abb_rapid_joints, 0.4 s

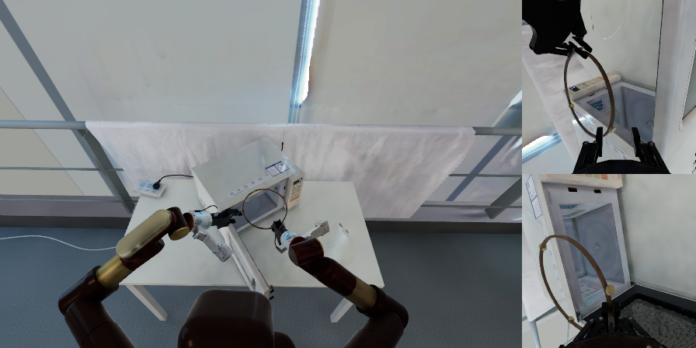R joints 51 44 -43 -128 139 -40 -80, 476 -103 288, 69 28 -67, -62 -24 -74, 6. L joints -70 49 55 -111 15 -6 -59, 500 43 321, 49 -62 -62, -23 59 -78, 38. Camera -52 -39 1168, 68 -1 -74, 0 -100 2
T_ROB_R: MoveAbsJ [50.6,44.1,-42.5,-128.4,138.7,-39.8,-79.6], vmax, fine, tool0;
T_ROB_R: g_MoveTo 5.9;
T_ROB_L: MoveAbsJ [-69.9,49.3,55.1,-110.9,15.0,-5.9,-59.0], vmax, fine, tool0;
T_ROB_L: g_MoveTo 38.3;

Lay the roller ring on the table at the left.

T_ROB_R: MoveAbsJ [53.5,43.5,-44.8,-127.6,139.1,-40.9,-79.6], vmax, fine, tool0;
T_ROB_R: g_MoveTo 0.0;
T_ROB_L: MoveAbsJ [-69.7,44.2,58.1,-107.1,19.0,-4.9,-57.3], vmax, fine, tool0;
T_ROB_L: g_MoveTo 33.6;
